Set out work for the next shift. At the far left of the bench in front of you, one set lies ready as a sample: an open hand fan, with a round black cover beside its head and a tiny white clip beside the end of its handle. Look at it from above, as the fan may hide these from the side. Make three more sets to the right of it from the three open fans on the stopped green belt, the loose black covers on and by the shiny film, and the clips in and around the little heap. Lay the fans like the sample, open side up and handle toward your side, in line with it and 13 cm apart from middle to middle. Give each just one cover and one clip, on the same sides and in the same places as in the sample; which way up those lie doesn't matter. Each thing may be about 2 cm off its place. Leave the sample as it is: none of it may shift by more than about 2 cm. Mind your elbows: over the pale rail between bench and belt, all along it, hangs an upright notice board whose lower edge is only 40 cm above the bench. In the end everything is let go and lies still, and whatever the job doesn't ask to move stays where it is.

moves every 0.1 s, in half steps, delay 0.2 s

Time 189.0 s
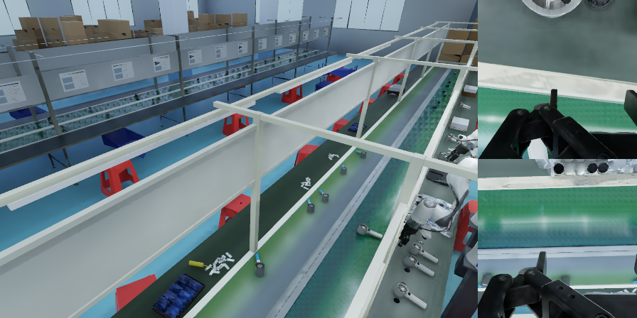C530 R883771710463589527437497422088e990725606 L759850583481598508451497413070e853708591

L445510580513492517500e469524526
L449512569511492517500
L456514551505494514500
L462518542503494510500
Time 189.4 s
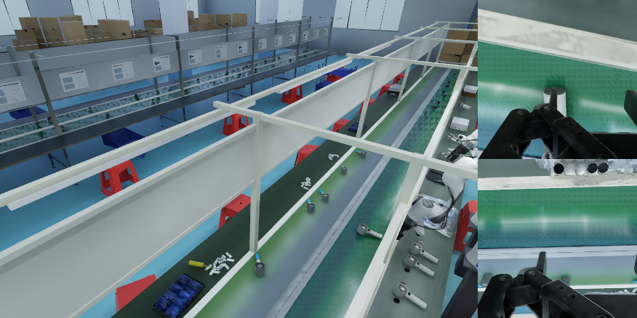C530 R883771710463589527437497422088e990725606 L752850598472594519454504411070e850710592

L467522533500494510500
L469522529499494508500
L473524523498496507500
L476522518498496507500
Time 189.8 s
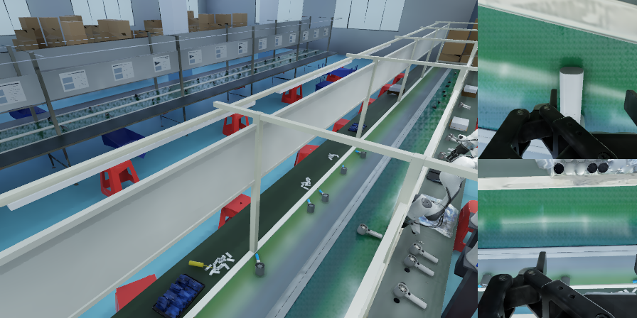C530 R883771710463589527437497422088e990725606 L748849605467591524456507410070e849711594

L480522510496496505500
L482522509495496504500
L482522509495496504500
L483522513496496505500
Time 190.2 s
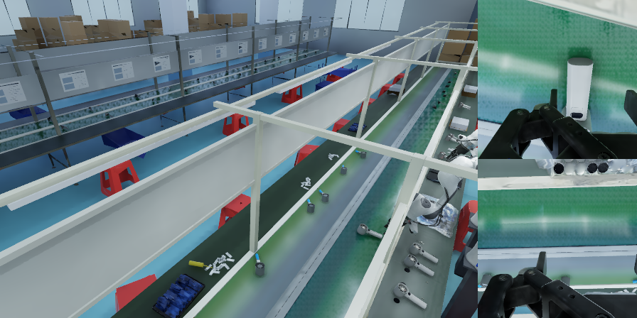C530 R883771710463589527437497422088e990725606 L746849609464590525457508410070e848713596

L484524512496496505500
L486524508495498504500
L488524501492498503500
L489524498492498503500
